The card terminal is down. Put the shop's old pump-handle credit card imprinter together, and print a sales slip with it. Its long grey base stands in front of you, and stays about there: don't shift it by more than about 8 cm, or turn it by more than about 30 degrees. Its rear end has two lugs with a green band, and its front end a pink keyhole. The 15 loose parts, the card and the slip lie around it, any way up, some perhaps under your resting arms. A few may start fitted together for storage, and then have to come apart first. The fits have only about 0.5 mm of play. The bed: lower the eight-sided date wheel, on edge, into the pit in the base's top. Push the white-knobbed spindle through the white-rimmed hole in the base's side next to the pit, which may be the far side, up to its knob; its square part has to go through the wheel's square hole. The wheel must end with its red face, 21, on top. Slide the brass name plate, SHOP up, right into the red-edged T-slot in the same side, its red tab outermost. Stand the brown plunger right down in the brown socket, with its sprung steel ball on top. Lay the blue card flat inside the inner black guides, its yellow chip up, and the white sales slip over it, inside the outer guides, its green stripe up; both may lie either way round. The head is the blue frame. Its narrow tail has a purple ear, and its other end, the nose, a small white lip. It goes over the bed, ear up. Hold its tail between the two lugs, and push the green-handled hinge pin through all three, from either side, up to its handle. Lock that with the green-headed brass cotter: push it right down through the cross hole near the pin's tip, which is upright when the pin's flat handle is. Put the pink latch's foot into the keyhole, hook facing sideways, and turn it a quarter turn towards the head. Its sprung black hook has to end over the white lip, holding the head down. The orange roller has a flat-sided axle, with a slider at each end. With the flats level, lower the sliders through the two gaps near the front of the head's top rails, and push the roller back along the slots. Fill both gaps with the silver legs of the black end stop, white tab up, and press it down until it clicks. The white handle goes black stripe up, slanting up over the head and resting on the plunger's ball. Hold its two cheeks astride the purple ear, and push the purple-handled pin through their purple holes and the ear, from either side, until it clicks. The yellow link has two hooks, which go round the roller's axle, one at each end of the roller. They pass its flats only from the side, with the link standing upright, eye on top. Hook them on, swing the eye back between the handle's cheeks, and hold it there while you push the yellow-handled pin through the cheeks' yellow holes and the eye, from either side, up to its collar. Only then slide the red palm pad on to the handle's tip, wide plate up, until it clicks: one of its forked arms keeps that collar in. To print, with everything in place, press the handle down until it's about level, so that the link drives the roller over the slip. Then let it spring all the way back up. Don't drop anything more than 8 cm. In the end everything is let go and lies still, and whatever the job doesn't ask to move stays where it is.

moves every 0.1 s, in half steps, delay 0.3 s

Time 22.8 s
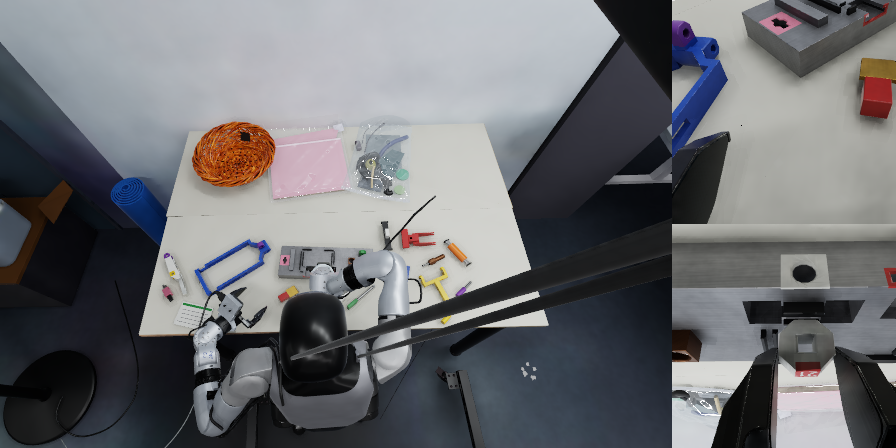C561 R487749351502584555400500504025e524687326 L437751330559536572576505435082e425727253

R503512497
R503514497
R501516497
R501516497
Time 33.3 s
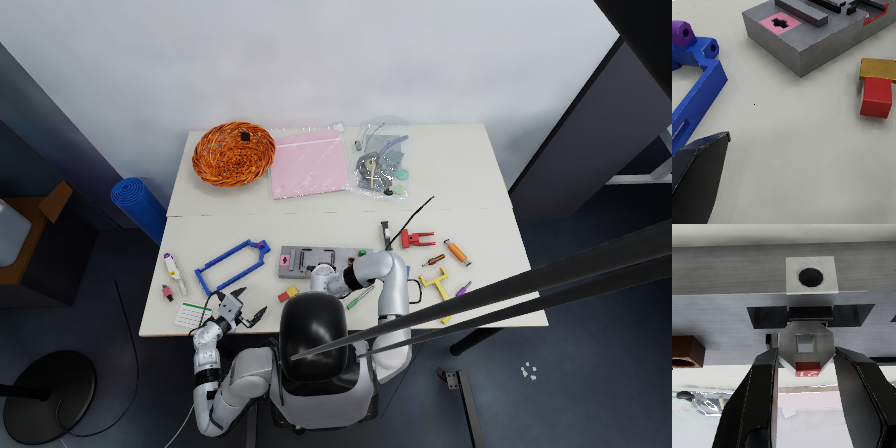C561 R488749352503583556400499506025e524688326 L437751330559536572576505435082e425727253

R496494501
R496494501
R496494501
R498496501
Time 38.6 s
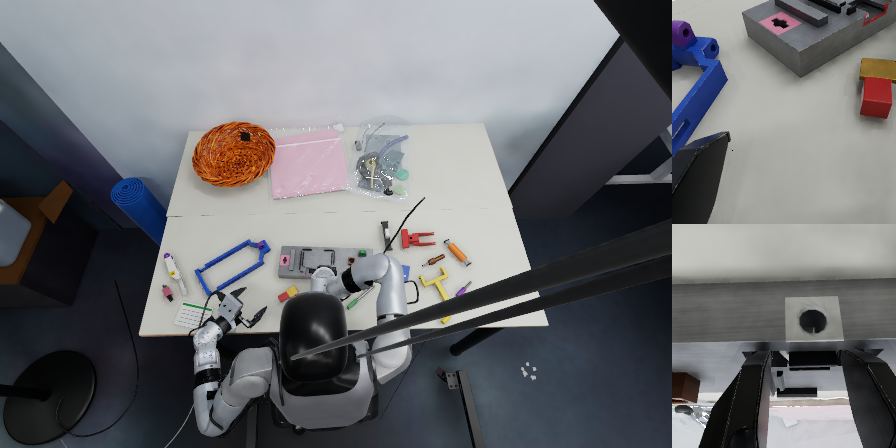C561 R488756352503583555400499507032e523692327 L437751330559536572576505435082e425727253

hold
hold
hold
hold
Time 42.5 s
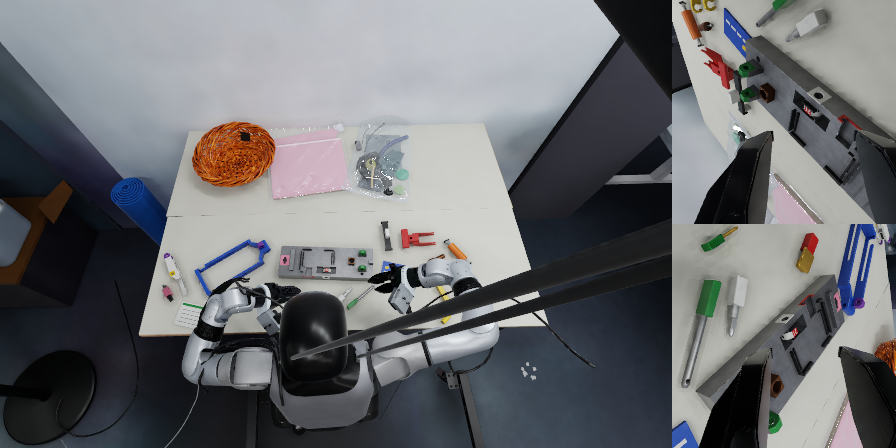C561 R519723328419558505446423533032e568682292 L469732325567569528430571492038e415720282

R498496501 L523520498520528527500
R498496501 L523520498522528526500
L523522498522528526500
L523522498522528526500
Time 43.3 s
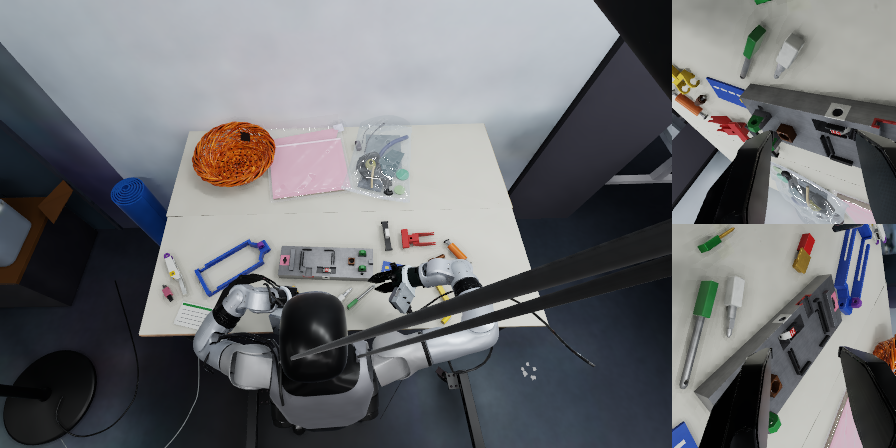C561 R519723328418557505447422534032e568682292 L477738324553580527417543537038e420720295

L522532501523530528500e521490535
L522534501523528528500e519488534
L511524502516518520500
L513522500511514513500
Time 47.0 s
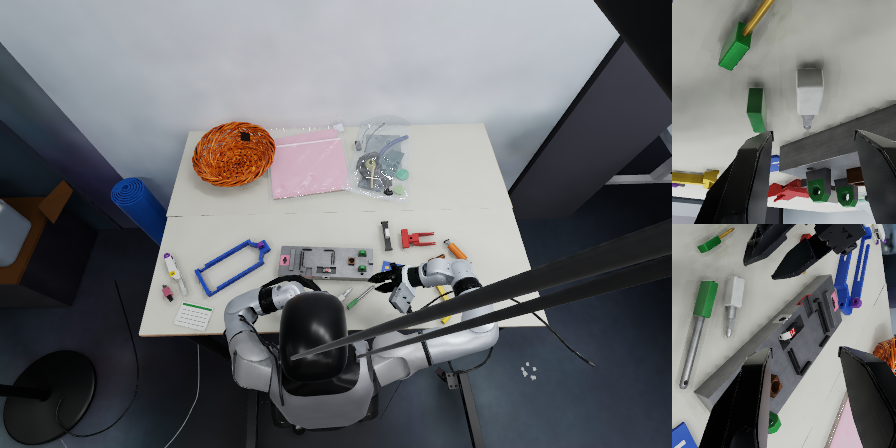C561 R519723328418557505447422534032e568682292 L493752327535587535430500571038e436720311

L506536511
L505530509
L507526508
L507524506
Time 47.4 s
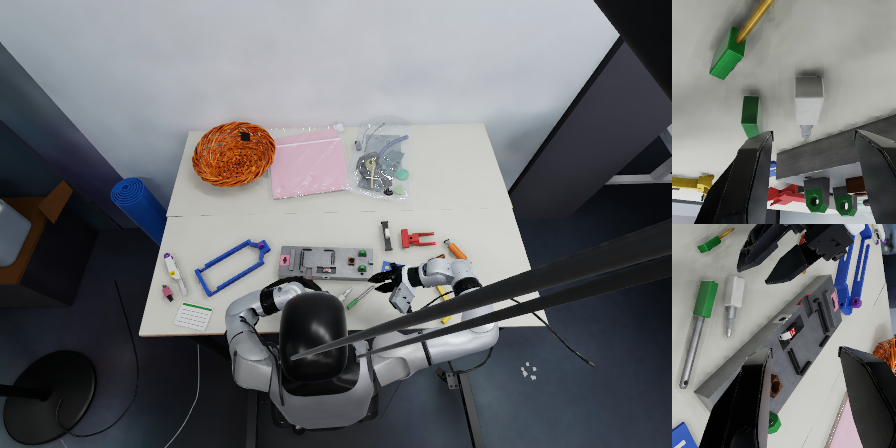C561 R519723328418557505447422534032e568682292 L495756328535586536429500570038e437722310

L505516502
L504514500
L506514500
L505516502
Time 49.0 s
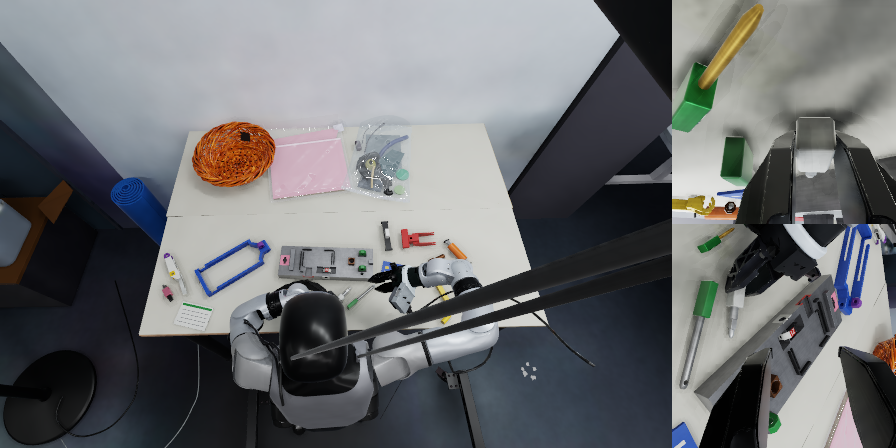C561 R519723328418557505447422534032e568682292 L497763331535586537429499570015e439724308

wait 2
L497476499
L497452499500498500490
L495436493499484496490
L486438492499470496490
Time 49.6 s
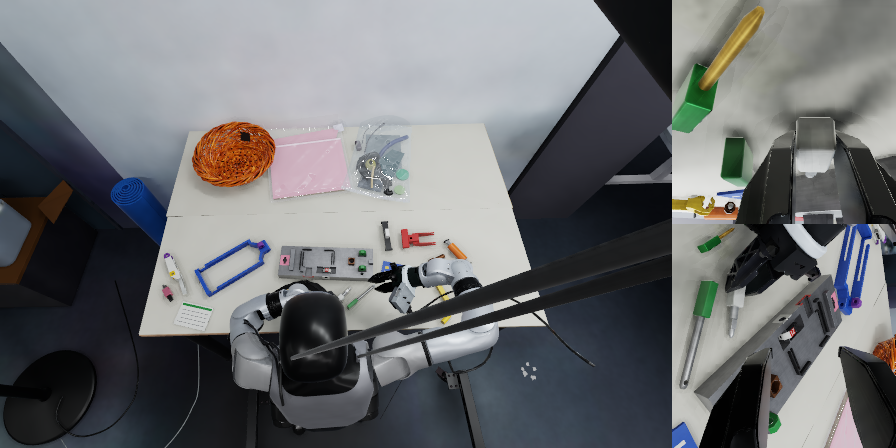C561 R519723328418557505447422534032e568682292 L496763331534586537429498570015e439724309

L481446488497460497490
L479452489497456499490
L477460489497454499490e492464524
L478466487497454497490e487430541
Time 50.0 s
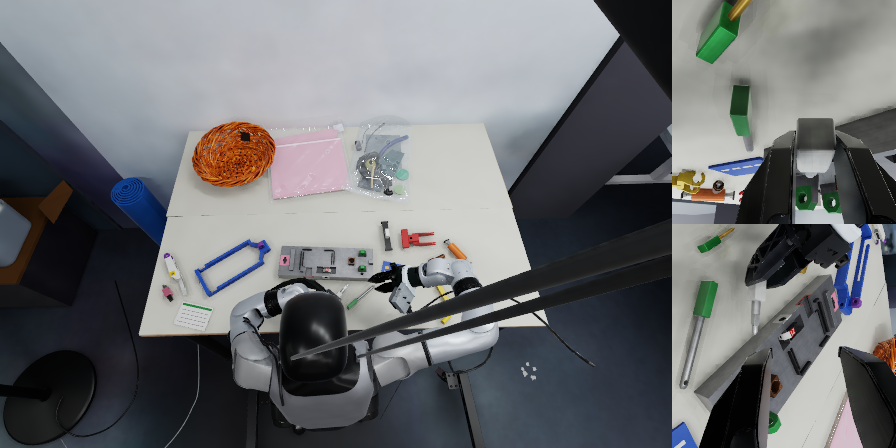C561 R519723328418557505447422534032e568682292 L494752329530586542420499560015e439721311

L475480484497456499490
L479494478493458498490
L481500484493468498490
L481502490496470500490
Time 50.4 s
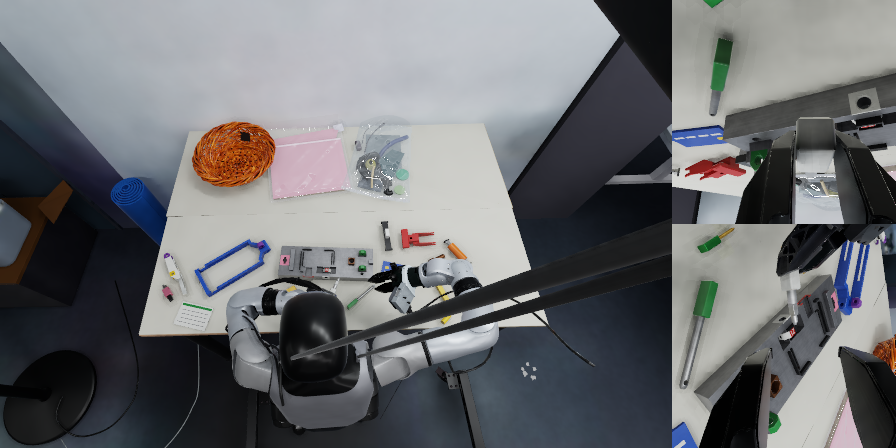C561 R519723328418557505447422534032e568682292 L491745328518585550407499536015e438714315

L482504492497468499490e525446523
L485502495500472500490
L483510494497474499490
L485512495497476499490
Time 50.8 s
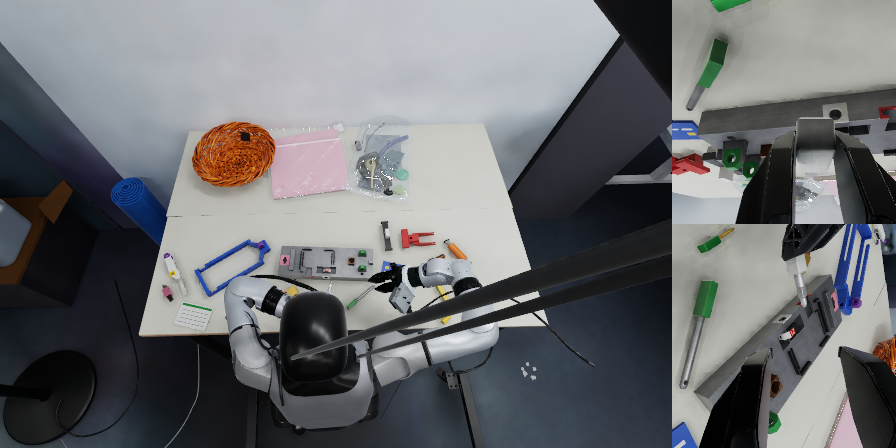C561 R519723328418557505447422534032e568682292 L488744326510585551402500519015e440705319

L492506501502484499490
L498500505502492499490
L498498507
L500496506
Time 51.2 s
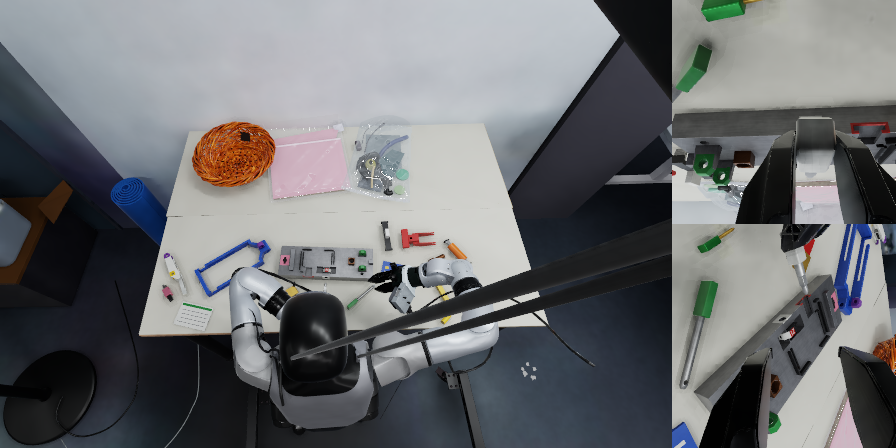C561 R519723328418557505447422534032e568682292 L486746324503587550400499506015e444700322

L500496506
L502496506
L502496506
L501496504
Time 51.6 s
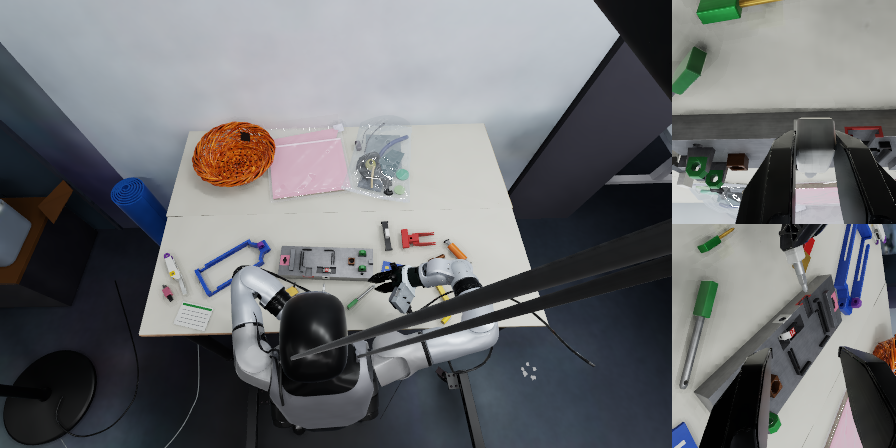C561 R519723328418557505447422534032e568682292 L485746324502587550400499505015e445699322

hold
hold
hold
L501508521
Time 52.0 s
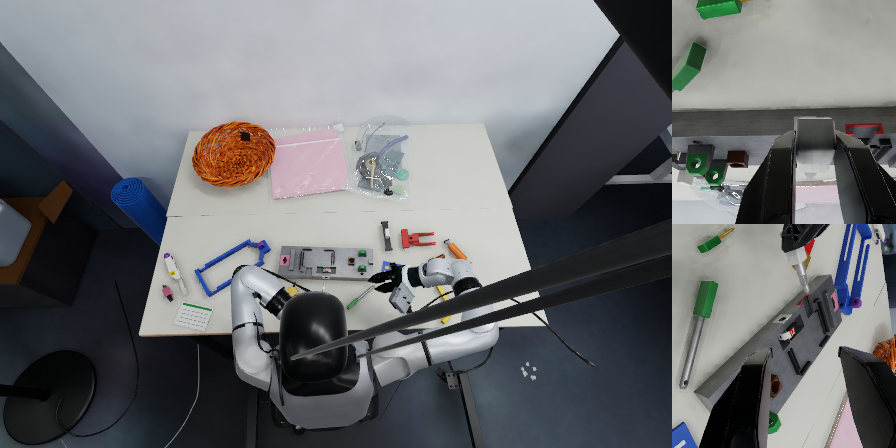C561 R519723328418557505447422534032e568682292 L485746324502586550400499505015e445699322

L501518538502498499490
L500536534
L501544521e504502500
L498544511e511502502
L496536508
L495530504
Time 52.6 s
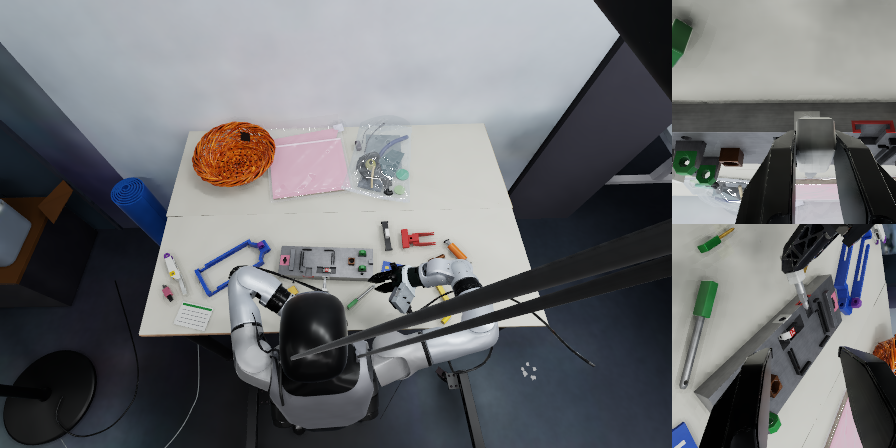C561 R519723328418557505447422534032e568682292 L486751330503586552400500504015e444699322

L499526503
L501522502
L500522500
L500520500
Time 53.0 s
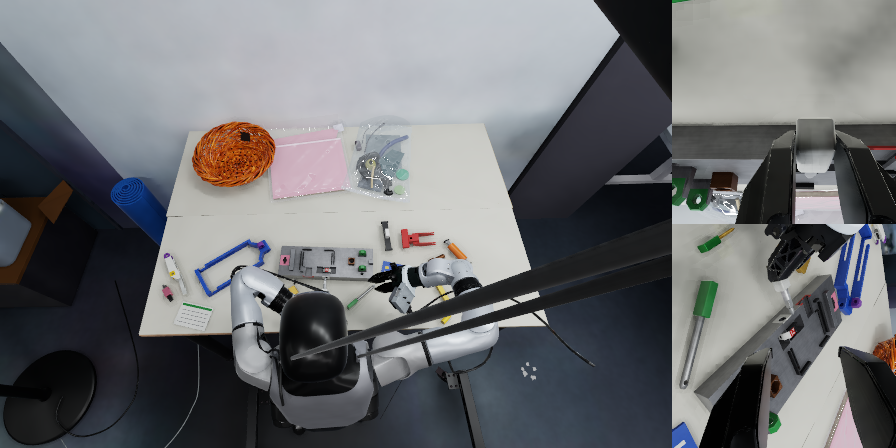C561 R519723328418557505447422534032e568682292 L486755332502586551400500504015e445700322

L500520500e509500501
L500516500e510498503
L497512497
L495508498
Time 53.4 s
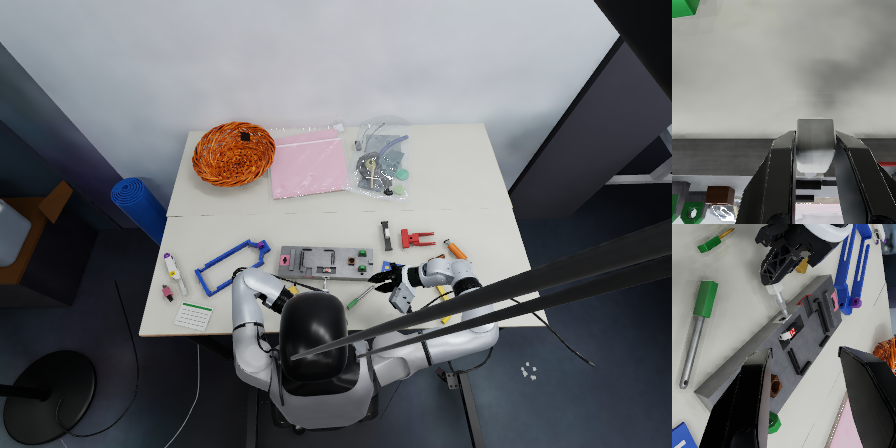C561 R519723328418557505447422534032e568682292 L486758332502586552400500504015e446701322

L499504496
L499504496
L499504496
L499504496
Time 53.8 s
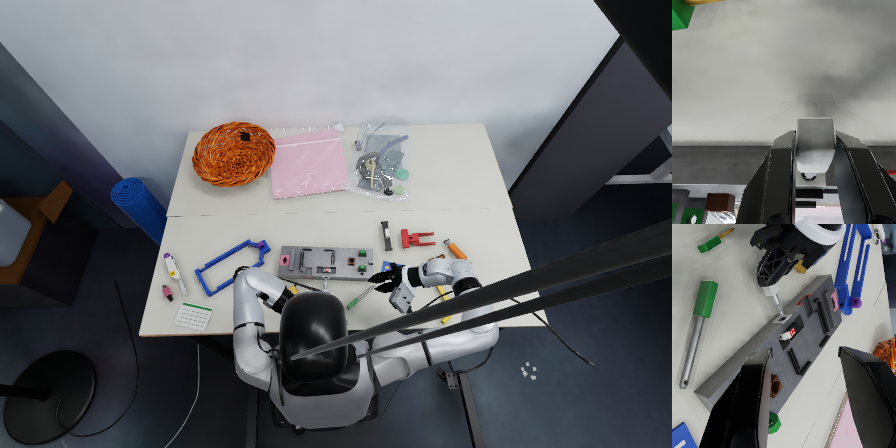C561 R519723328418557505447422534032e568682292 L486759332502586551400500504015e446701322

L499502496
hold
hold
L501500502
L500500506
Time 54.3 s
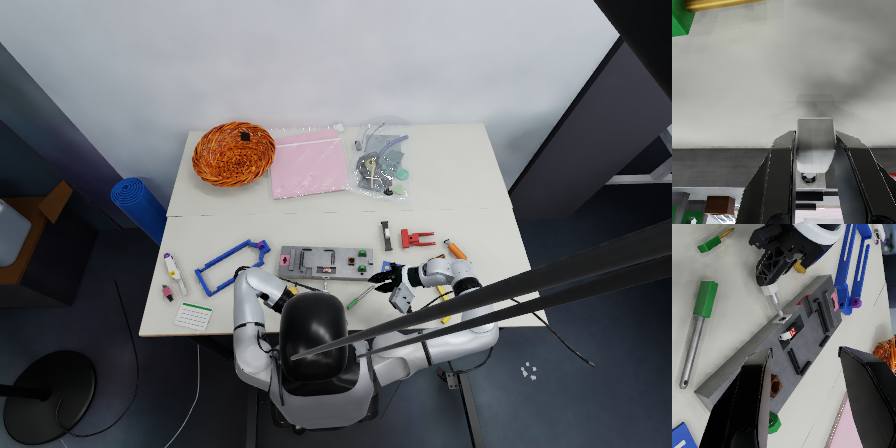C561 R519723328418557505447422534032e568682292 L486760332502586551400500504015e447701322

L501500508
L500498511
L502496512504500499490
L503496514
L504494516
L504494516
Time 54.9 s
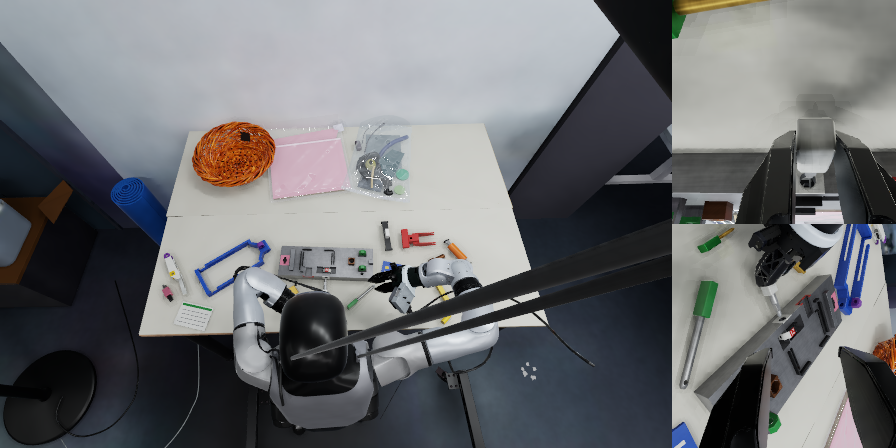C561 R519723328418557505447422534032e568682292 L485760333501586551400499504015e446700322

L502494518
L501494519503498497490
L501494519
L502494518
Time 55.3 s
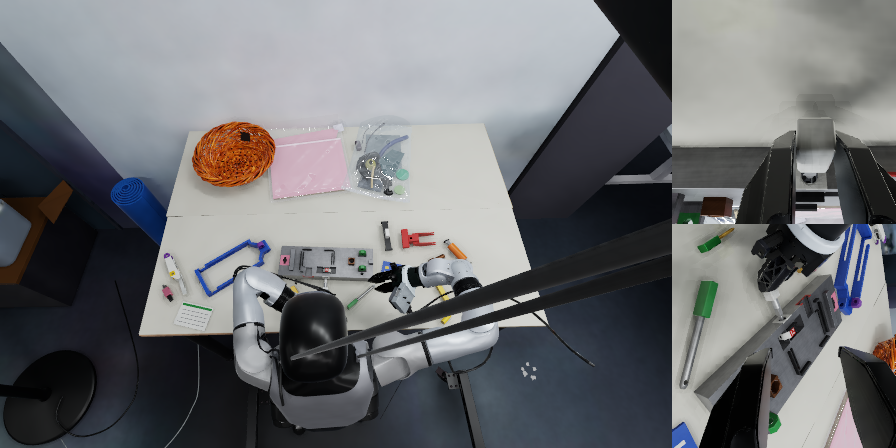C561 R519723328418557505447422534032e568682292 L486760335502586551400499504015e446700322

L503494520
L501494521
L501496521
L501496519
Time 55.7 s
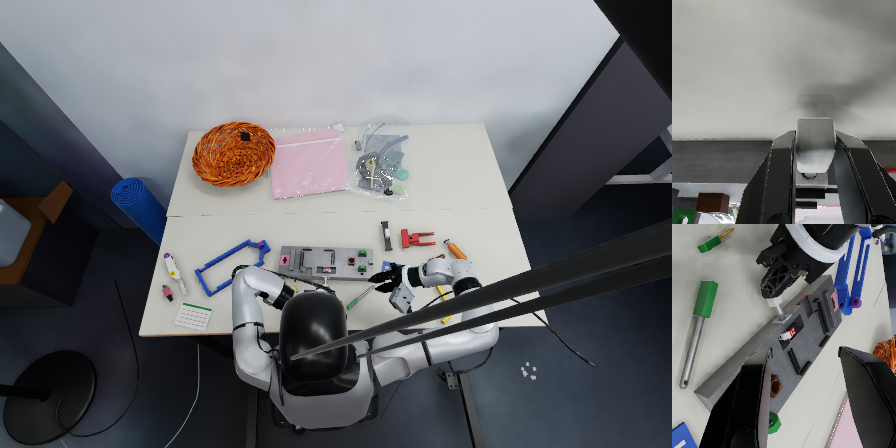C561 R519723328418557505447422534032e568682292 L486760337502586552400500504015e446699322

L501494521
L501494521
L502494523
L500500500500500500490
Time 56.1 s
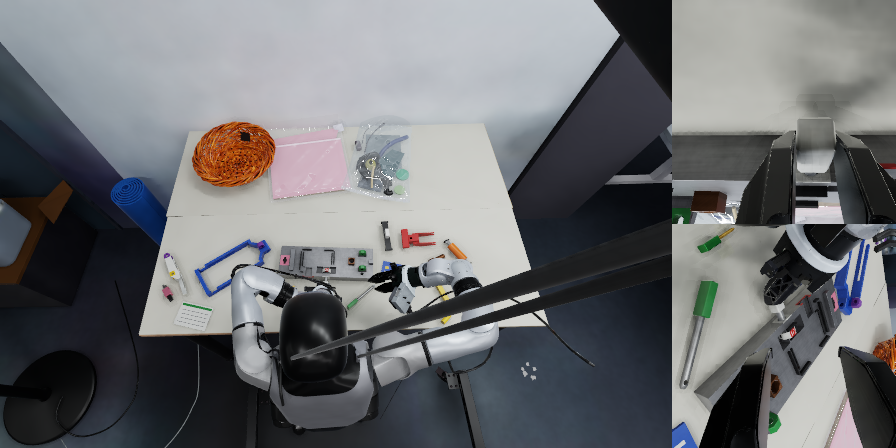C561 R519723328418557505447422534032e568682292 L486760339502586551400500505015e446699322

L500500500
hold
hold
L501496508
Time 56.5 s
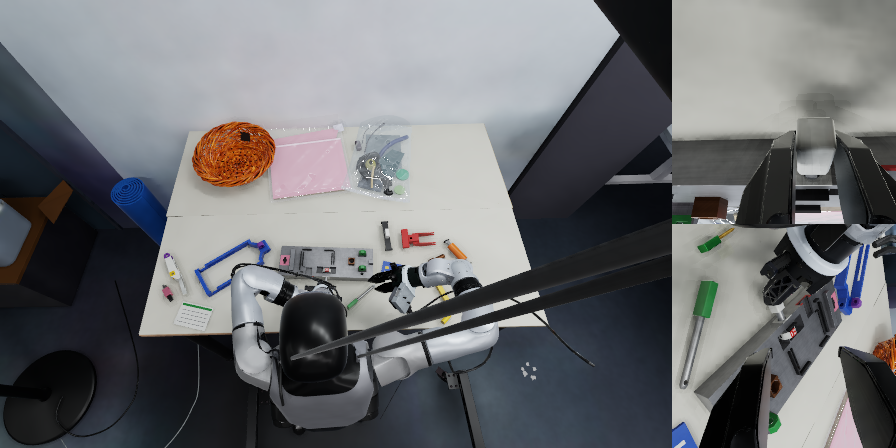C561 R519723328418557505447422534032e568682292 L486760339502586550400500505015e446698322

L503492514506498498490
L502492518508498497490
L504490522509498497490
L503490525508498497490
L503490526506498498490
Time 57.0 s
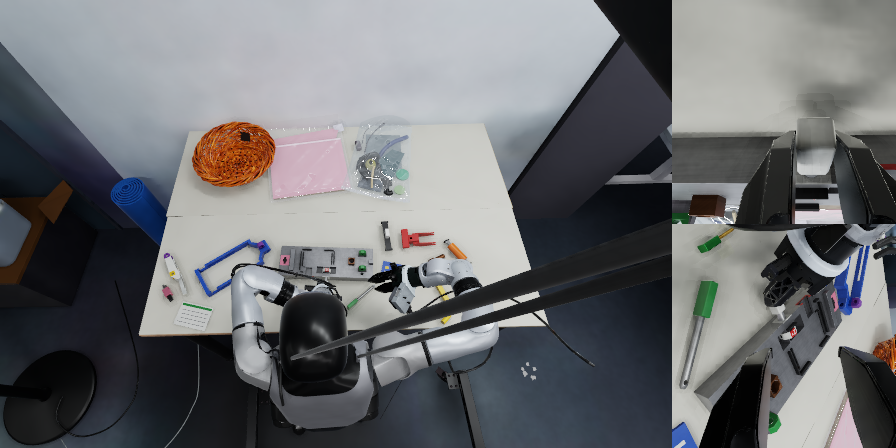C561 R519723328418557505447422534032e568682292 L486760340502586551400499505016e446698322

L503488526506498498490
L505486530507496495490
L504486528509496495490
L500500500500500500490
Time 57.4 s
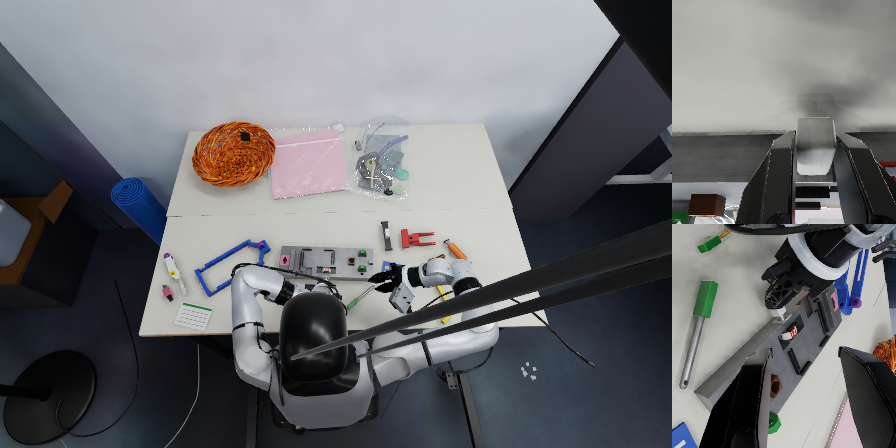C561 R519723328418557505447422534032e568682292 L486760341502586550400498506016e446698322

hold
hold
hold
L499494509504498499490
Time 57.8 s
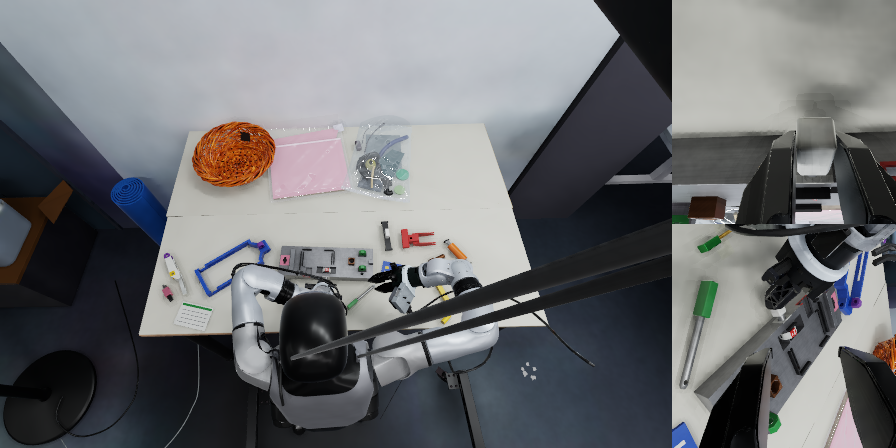C561 R519723328418557505447422534032e568682292 L486760341501586550400498506015e446698322

L500492513506496498490
L500488517509494495490
L502484523511494494490
L503484525511494494490
L502484529511494494490
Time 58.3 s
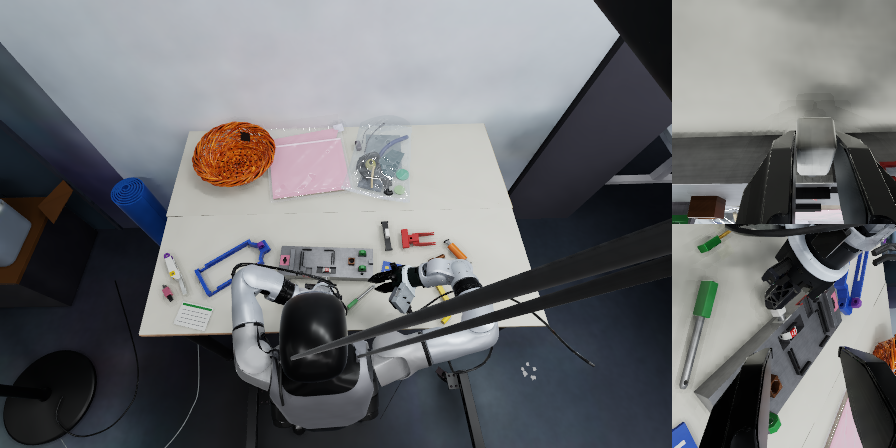C561 R519723328418557505447422534032e568682292 L486760341502586550400499506016e446698322

L502482533511494496490
L501480538511494496490
L501482536511494496490
L502482535512494493490
L502482535512492493490
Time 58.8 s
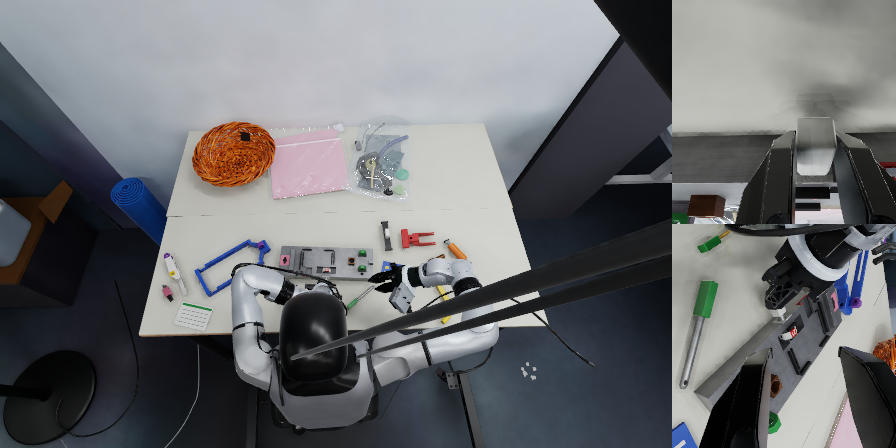C561 R519723328418557505447422534032e568682292 L486760341501586550400498506016e446698322

L502482535512492493490
L502482535512492493490
L500500500500500500490
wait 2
L501498504
L500494506497498499490
L501490508495496498490
L500490513497496497490
L502488516
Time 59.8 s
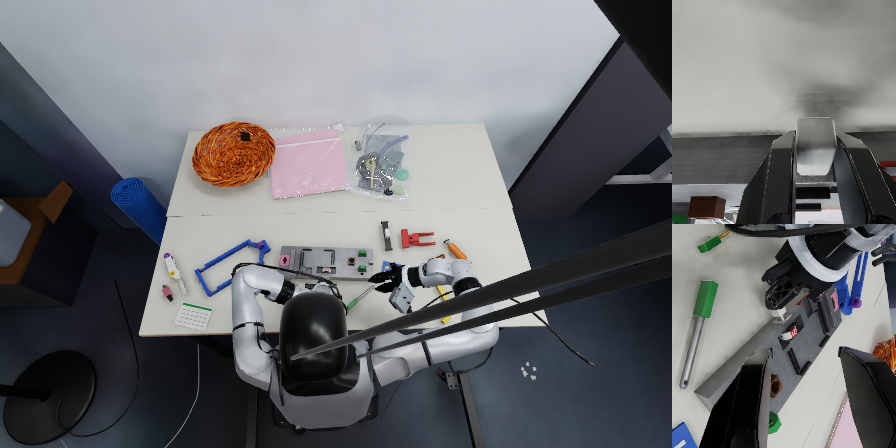C561 R519723328418557505447422534032e568682292 L486760341501587549400498506015e446698322

L501488519
L502488523503496497490
L501488525505496496490
L501486525508494497490
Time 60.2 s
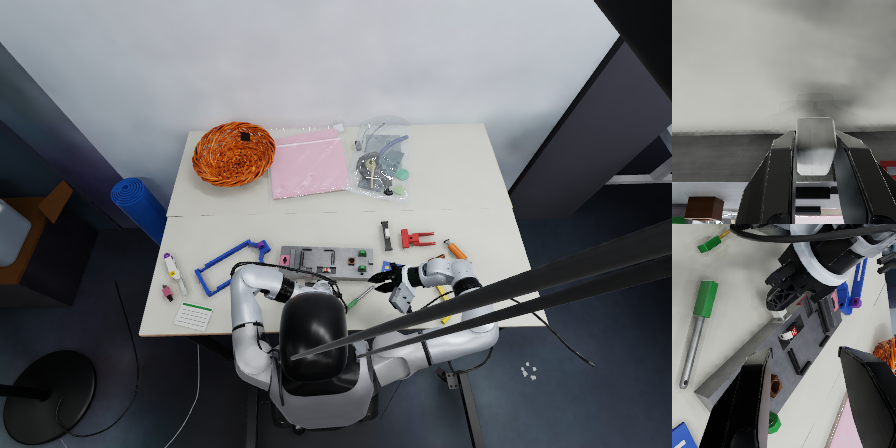C561 R519723328418557505447422534032e568682292 L486760341501588547400499505016e446697322

L501486521506496498490
L501486521506496498490
L501486519506496498490
L501486519508494497490
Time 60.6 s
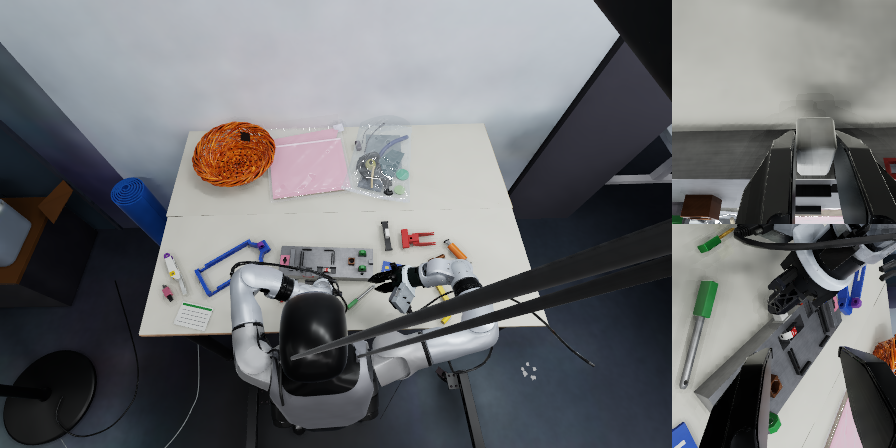C561 R519723328418557505447422534032e568682292 L486760342501588547400499505015e445697322

L501486521508494497490
L501486521508494497490
L501486521507496495490
L501488519507496495490
L501486519507496495490
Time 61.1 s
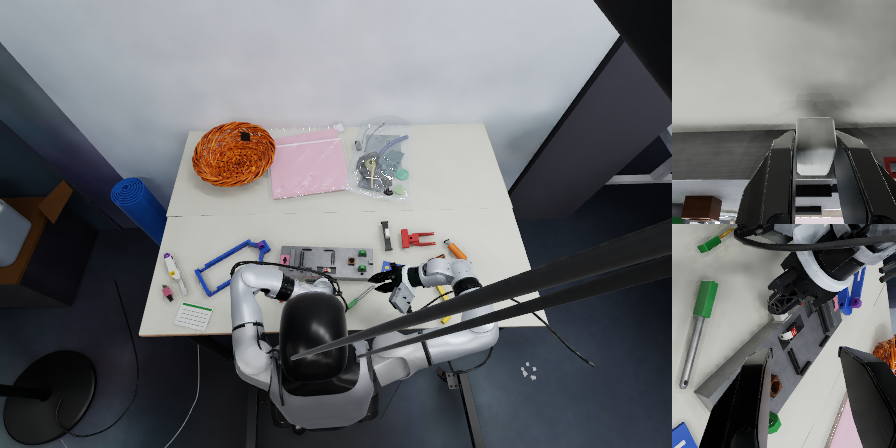C561 R519723328418557505447422534032e568682292 L486760342501588547400498505016e446697322

L501486519508494497490
L501486519508494497490
L499490515506496498490
L499494509504498499490
L500496504502498499490
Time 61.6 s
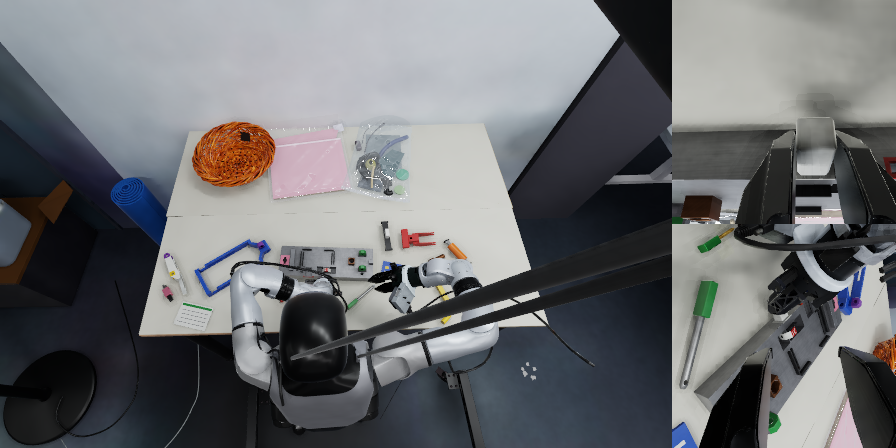C561 R519723328418557505447422534032e568682292 L486760342501588547400499505016e446697322

L499498503
L499498503502500499514
L500496504502500499509
L499498503500500500505
hold
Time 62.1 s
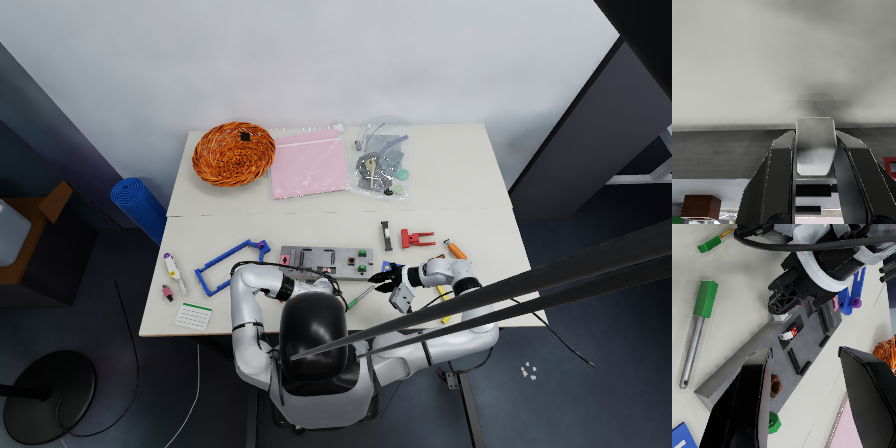C561 R519723328418557505447422534032e568682292 L486760343501588547400499504018e446697322

hold
hold
hold
hold
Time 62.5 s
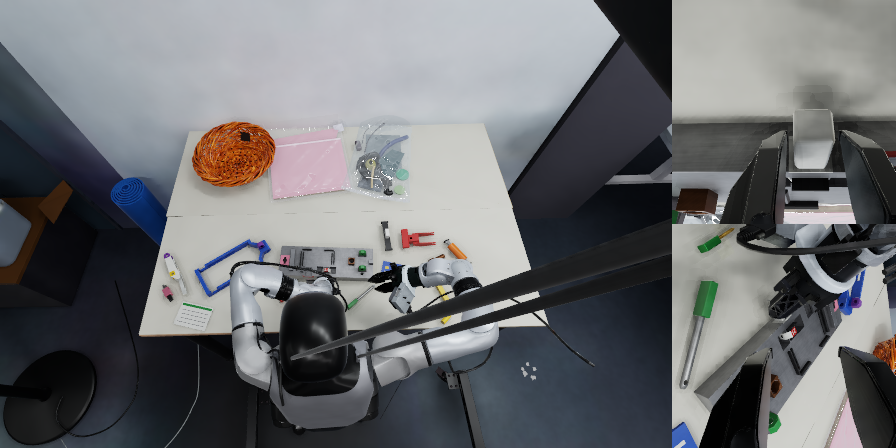C561 R519723328418557505447422534032e568682292 L486760343501588548400499504024e445696322

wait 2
L499476492
L499452481
L493440475499498498500
L488440474498496494500
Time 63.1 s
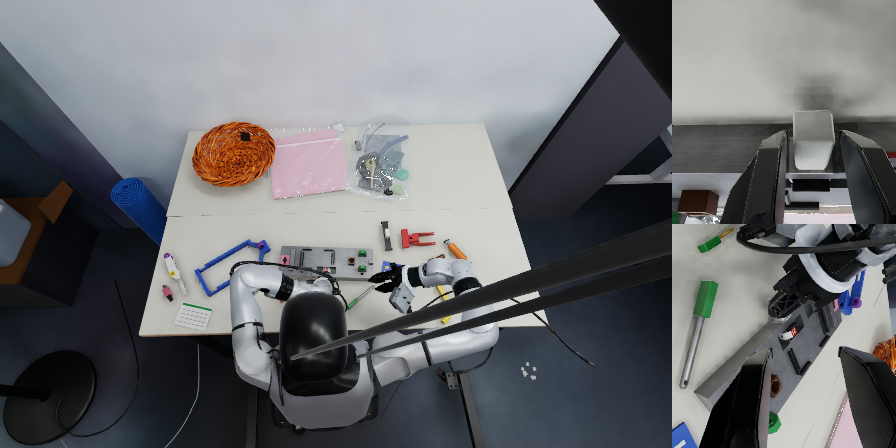C561 R519723328418557505447422534032e568682292 L486757343501588548400499504024e444694322

L465448487500488483500
L450454497503480473500
L465474498501486480500
L470476498502488478500
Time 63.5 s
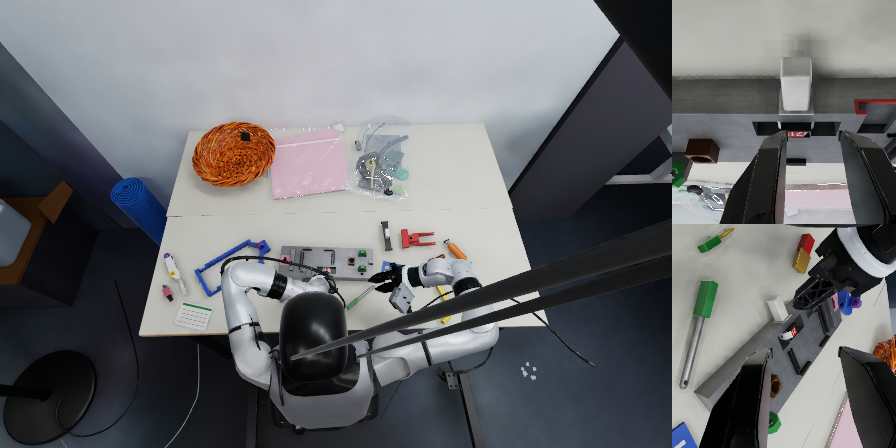C561 R519723328418557505447422534032e568682292 L480746341503587549400505497024e438689320

L456470503504484475500
L460476502501486480500
R482508502497506492500 L467476497501490478500
R464516507494510485500 L458474501501486474500e442498436
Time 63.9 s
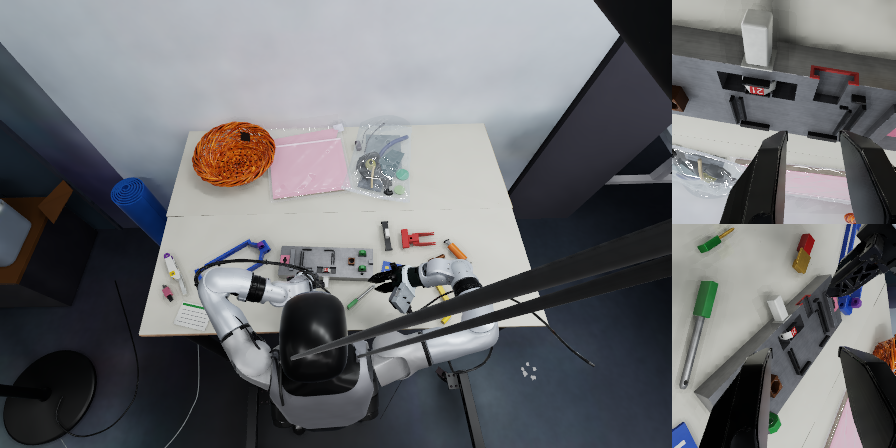C561 R519723328418557505447422534032e568682292 L471740343508584553403519485024e426686313

R467512504495510487500 L460480502501486480500e455502446
R458520507493514481507 L468476499501488478500
R441528509490518474507 L459468504503486473500
R450522508490514478500 L460478502501486478500
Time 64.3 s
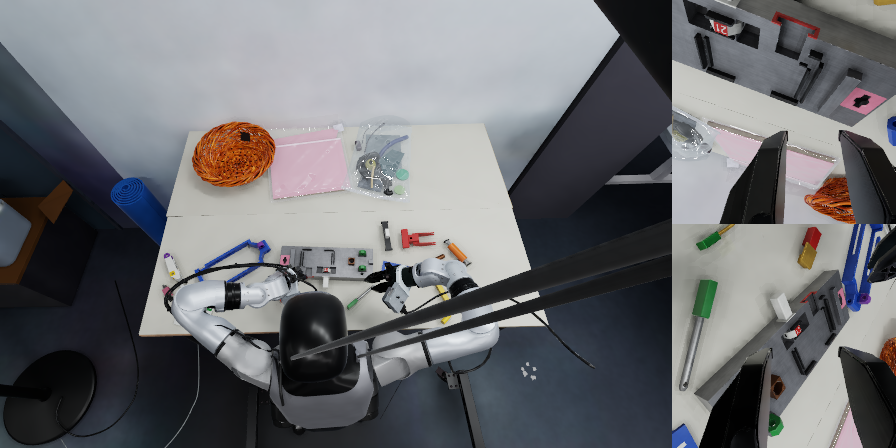C561 R515725329422562507444426537032e568681292 L464736344513582555408530476024e417684303

R450522508489516476505 L464480501499488479500
R443528513490520472500 L455474506499482475500
R449522506494516477500 L457480505499482479500
R455524510493520475500 L462478506500484477500
